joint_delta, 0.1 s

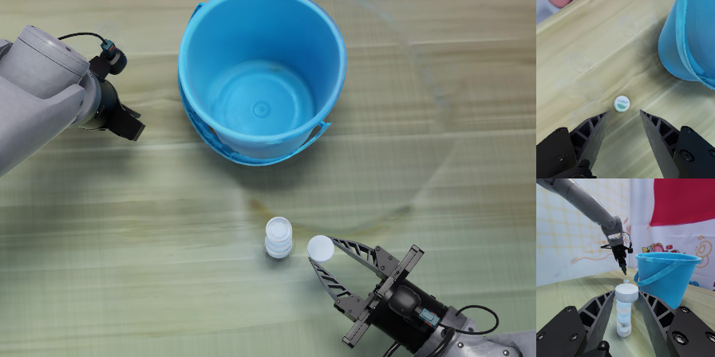R joints -46 -25 -35 -114 20 -46 -45, 258 -71 144, 71 70 -4, 70 -71 0, 31. L joints -4 -54 42 -78 -98 37 -4, 490 179 64, 19 -16 -97, -64 -76 0, 44. Camera 100 15 1097, 26 -3 -97, -12 -99 0

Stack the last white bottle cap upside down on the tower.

R484485507517470483477493 L506496502519508493481501
